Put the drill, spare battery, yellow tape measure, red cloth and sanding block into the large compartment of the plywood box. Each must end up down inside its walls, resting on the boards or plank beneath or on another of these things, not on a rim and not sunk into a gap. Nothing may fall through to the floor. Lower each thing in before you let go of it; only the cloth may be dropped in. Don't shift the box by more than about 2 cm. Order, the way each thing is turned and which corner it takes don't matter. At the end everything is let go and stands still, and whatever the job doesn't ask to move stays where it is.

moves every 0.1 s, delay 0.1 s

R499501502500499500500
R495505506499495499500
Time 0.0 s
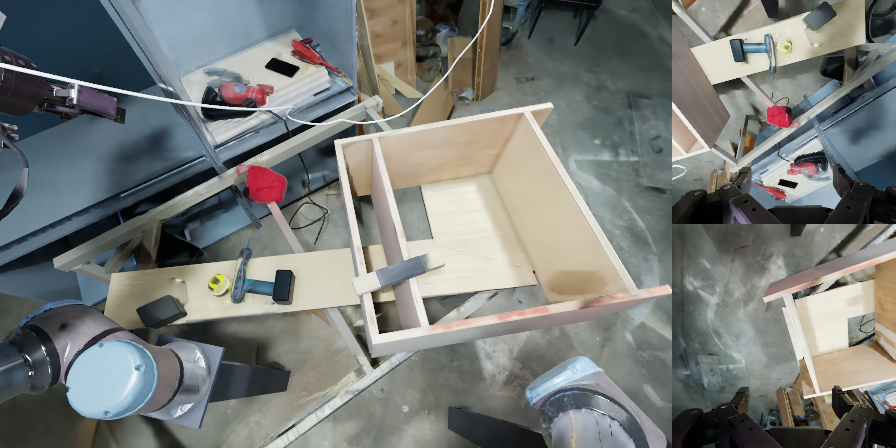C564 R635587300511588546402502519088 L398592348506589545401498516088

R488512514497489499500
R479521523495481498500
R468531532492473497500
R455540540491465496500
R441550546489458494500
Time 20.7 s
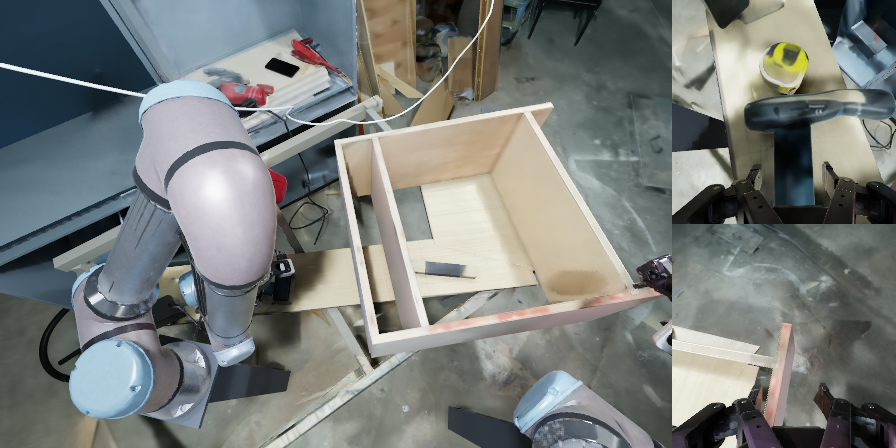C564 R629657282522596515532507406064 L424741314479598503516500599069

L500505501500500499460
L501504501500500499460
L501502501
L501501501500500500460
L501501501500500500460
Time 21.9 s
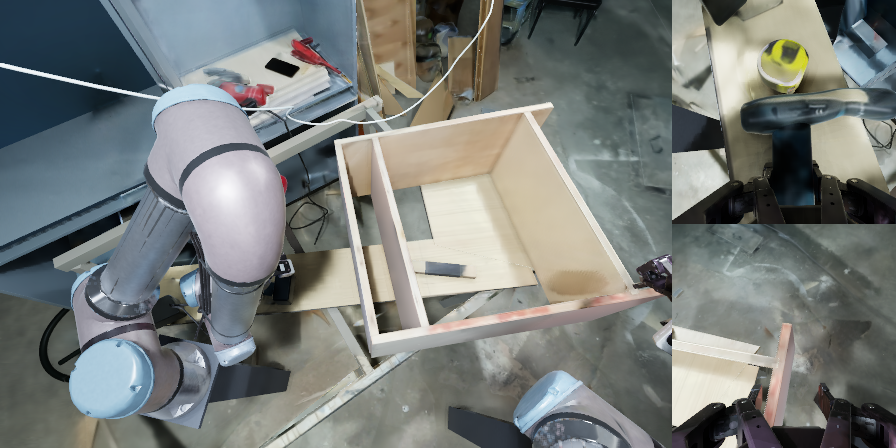C564 R629657282522596515532507406064 L423742314479598503516501599043

L502481501
L501484501
L501489501
L501493501
L501496500
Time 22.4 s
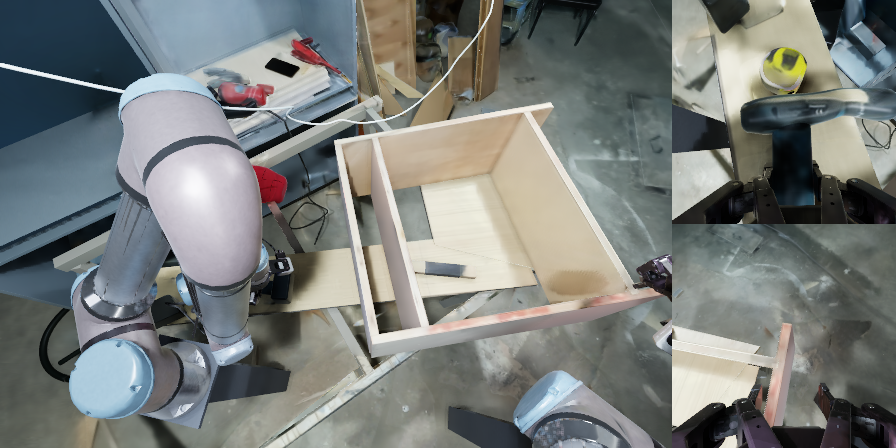C564 R629657282522596515532507406064 L423737314479598503516501599043

L501498500
hold
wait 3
L504498503501498499490
L513494509502495498490
L525486518505490496490
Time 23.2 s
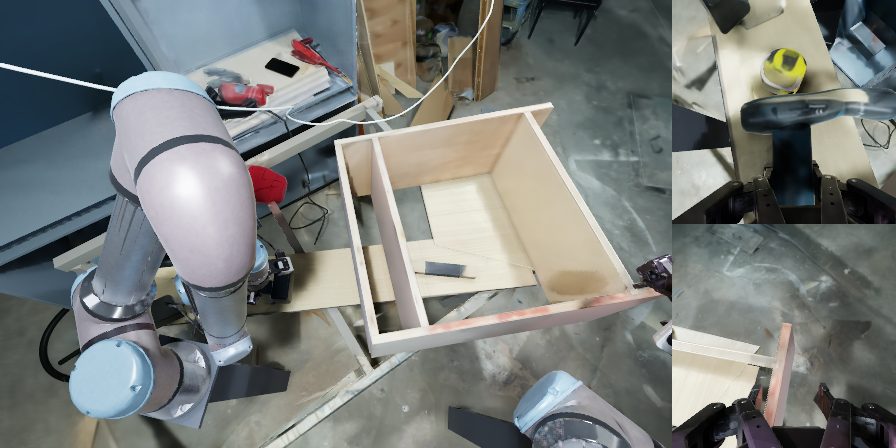C564 R629657282522596515532507406064 L424737314480598503515500599043

L541475529507483494490
L554461540510477491490
L565443548512471489490
L572424554513467487490
L573405557514464485490
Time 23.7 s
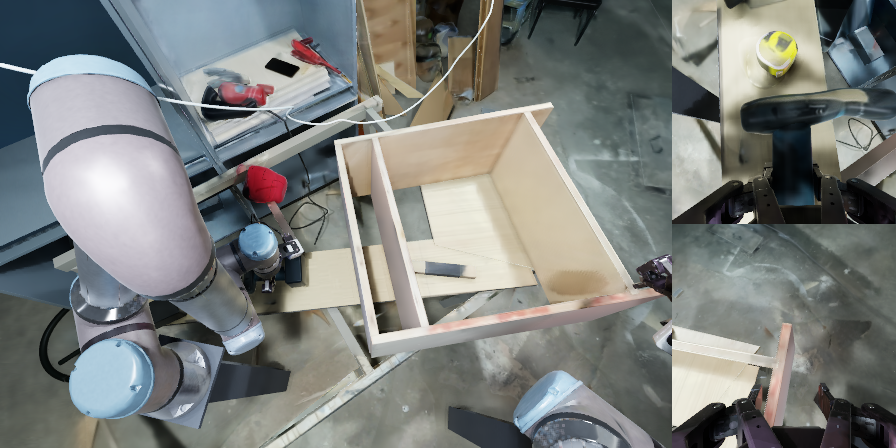C564 R629657282522596515532507406064 L439726324487599508493491599043

L555421544511471488490
L550408542510470487490
L542398538510470486490
L537385536510468485490
L526406528508475488490
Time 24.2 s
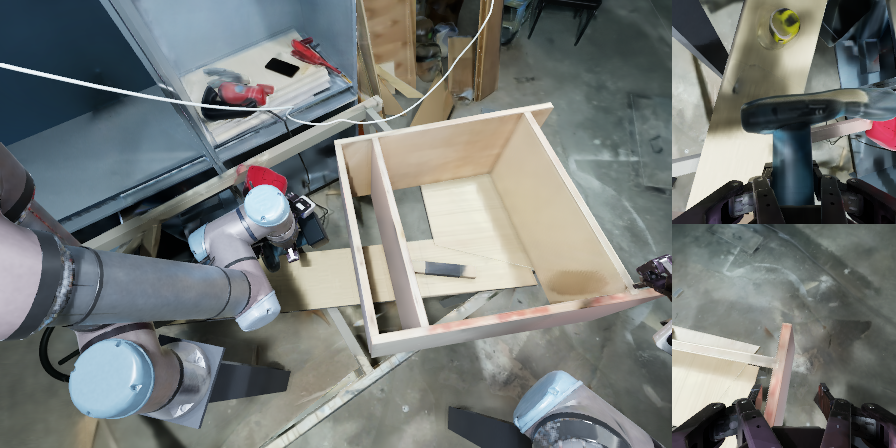C564 R629657282522596515532507406064 L456699338497598517460483590043

L519404523507475488490
L511409518506477488490
L507415514505479489490
L503431511504484491490
L501452507503489494490
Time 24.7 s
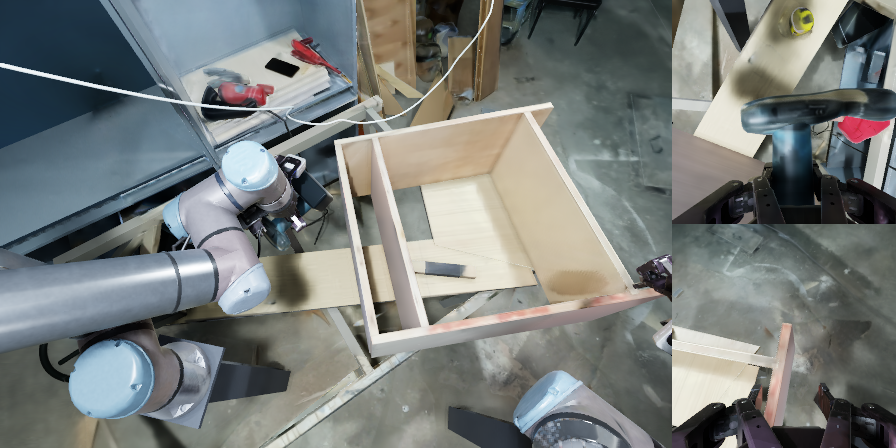C564 R629657282522596515532507406064 L460671343504597523437484576043

L500471504502493496490
L500484503501496498490
L500492502
L500495502
L501497502
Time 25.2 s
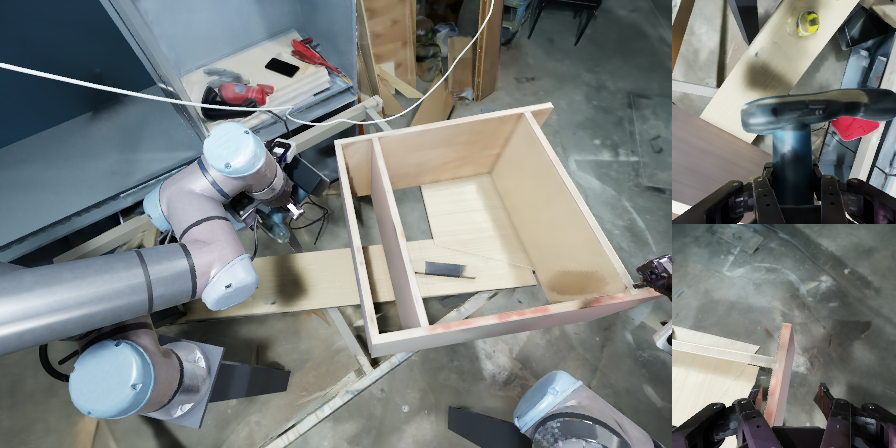C564 R629657282522596515532507406064 L460665344505597525432485572043

L501498502
hold
hold
hold
hold
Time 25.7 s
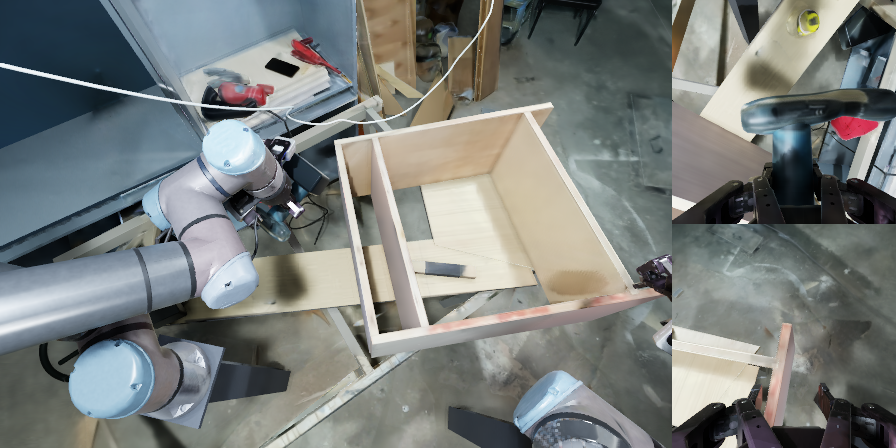C564 R629657282522596515532507406064 L461664345505597525432485572043

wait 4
L505499500500500499490
L521495503499497497490
L545489507496492493490
L576481511493487488490
L605476514490482484490
L630473515486478481490
L607478511488482485490
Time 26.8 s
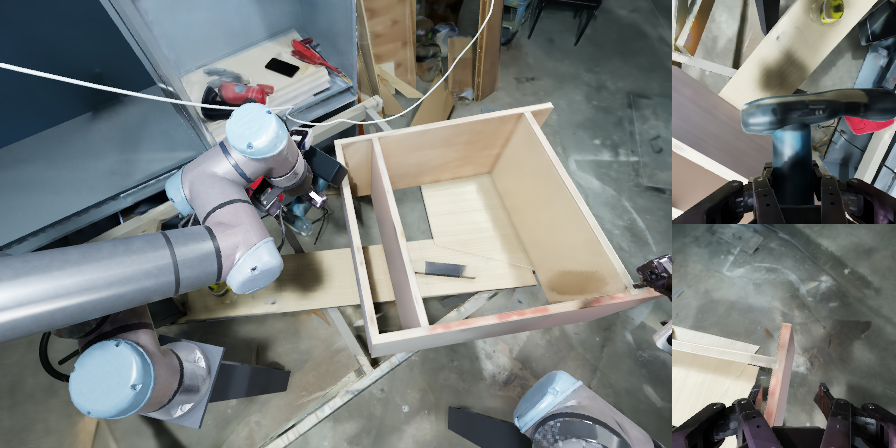C564 R629657282522596515532507406064 L480659347513597520423497564043

L620478510486479484490
L631480508483477484490
L606484505486482487490
L620485503483480486490
L626487500481479486490
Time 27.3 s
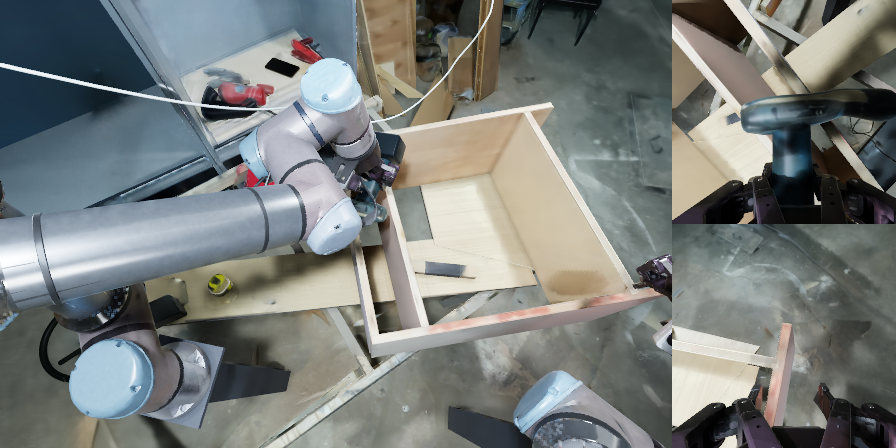C564 R629657282522596515532507406064 L516653350525596510413518545043

L601490499484483489490
L607491497482482489490
L604494494481482489490
L603495492481483490490
L593497491482485491490
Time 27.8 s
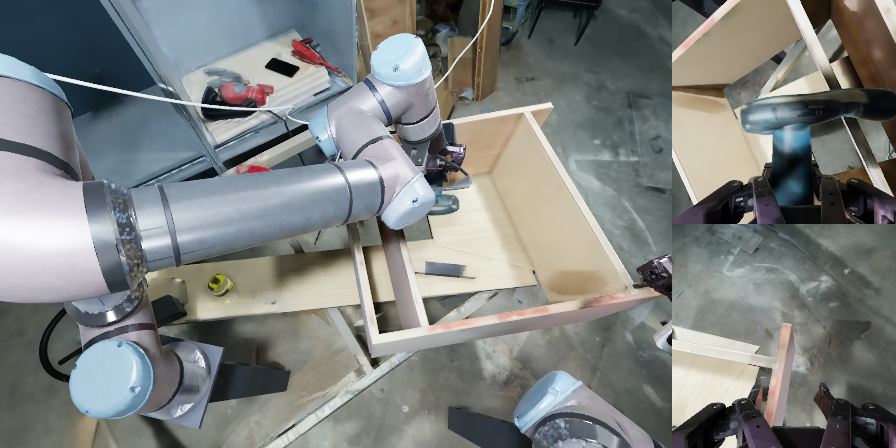C564 R629657282522596515532507406064 L549651349536593498409536522043

L572498492486488494490
L547499494490492496490
L528499496494495498490
L514499497497498499490
L507499498
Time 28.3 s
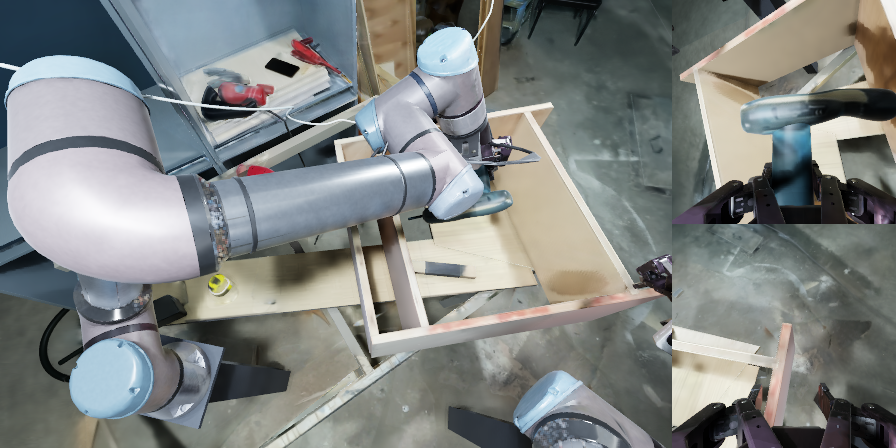C564 R629657282522596515532507406064 L566651348541591491410542509043

L503499498
L502499498
L501499499
hold
hold
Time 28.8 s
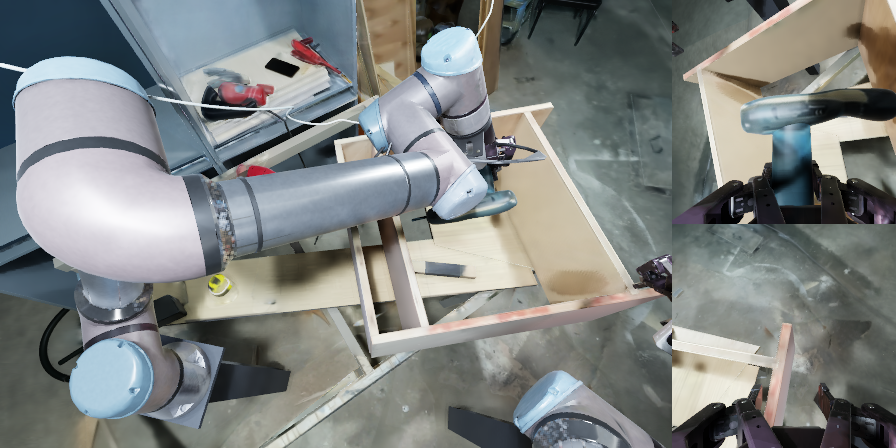C564 R629657282522596515532507406064 L567651347542590491410542508043

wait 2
L502506502500500501490
L508523508499499504490
L517549517498499508490
L525580526497499513490
L529612534495499517490
L523596529496499515490
L520617530495499517490
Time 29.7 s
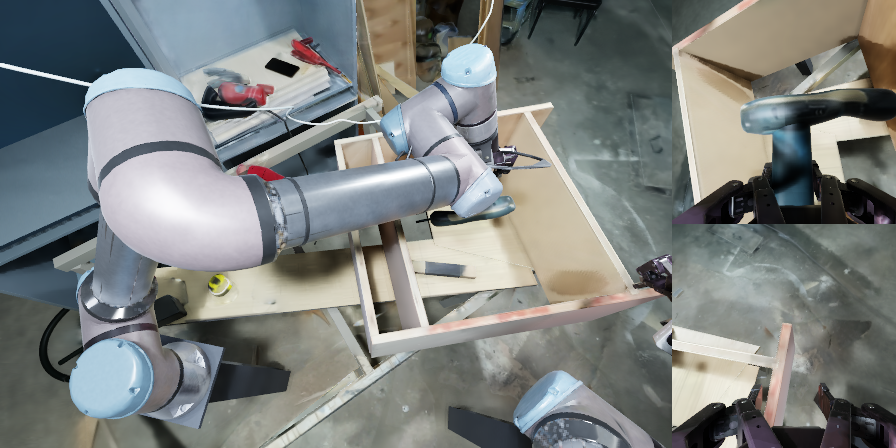C564 R629657282522596515532507406064 L573671353531594488406532506043

L514635529495499519490
L509611523496499515490
L502627522495499517490
L494633519495499518490
L493606514496500515490
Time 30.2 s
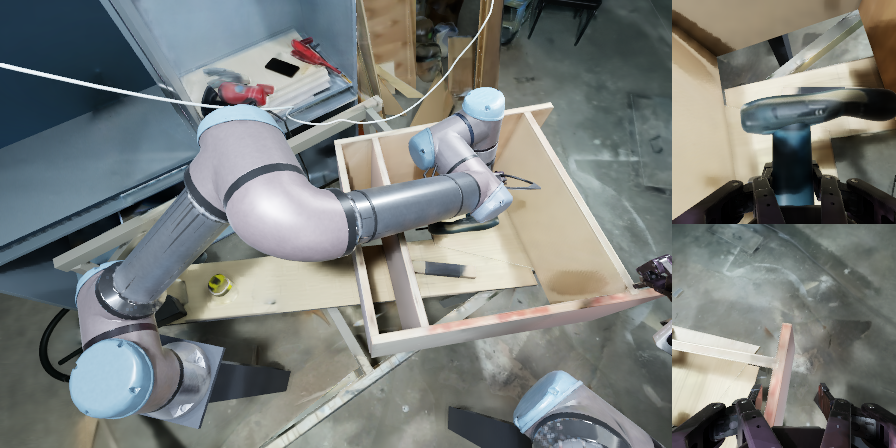C564 R629657282522596515532507406064 L577706361515598484401516504043

L488609511496500515490
L485598508496500513490
L485582506497500511490
L488559504498500508490
L492536503499500505490
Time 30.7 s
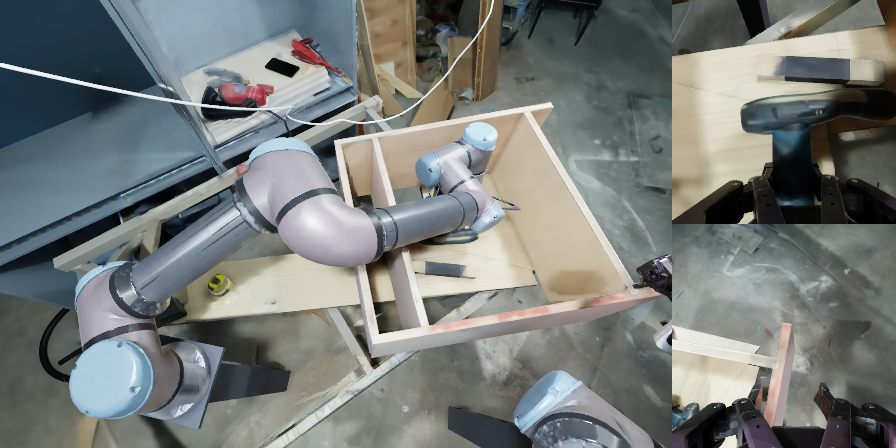C564 R629657282522596515532507406064 L574736363501598480400502504043

L495519502
L497510501
L498505501
L498503501
hold
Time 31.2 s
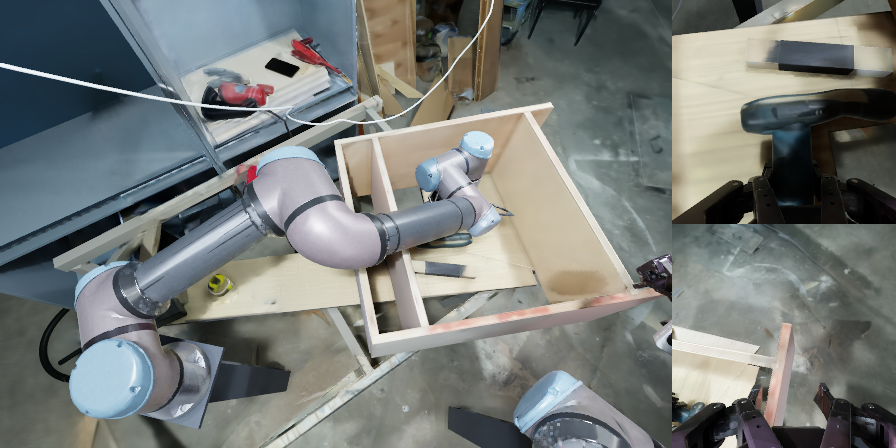C564 R629657282522596515532507406064 L573741364499598480400500504043

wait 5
L501498499
L501498499
L501498500
L501498500
hold
hold
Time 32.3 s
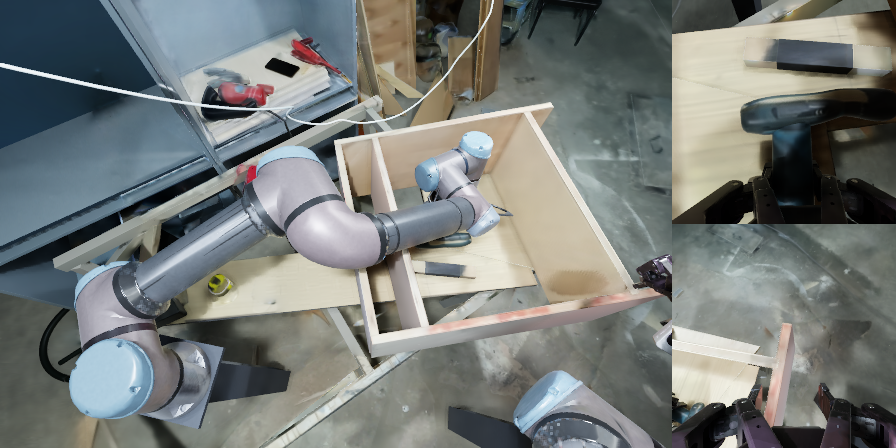C564 R629657282522596515532507406064 L572741364499598480400500504043

hold
L500500500500500500540
L500499500500500500540
L500499500500500500540
L500499500500500500540
